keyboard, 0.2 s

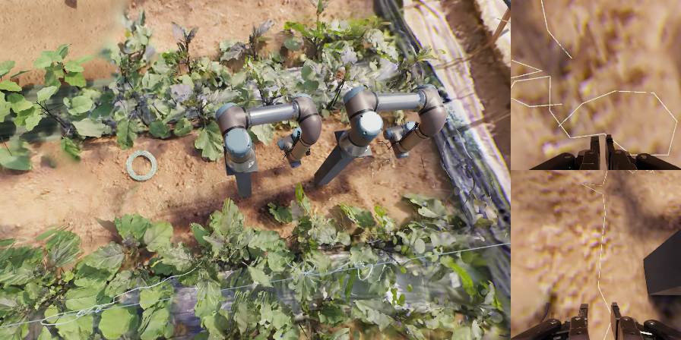R 399 1848 729, 38 92 -5, 13 -11 -99, 27. L 1050 1859 792, 13 99 2, 25 -5 97, 9. Camera 2102, 0 95 30, 100 0 0

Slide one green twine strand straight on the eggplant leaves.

R> x1 L> a5 f3 w3 i2 e13 j1
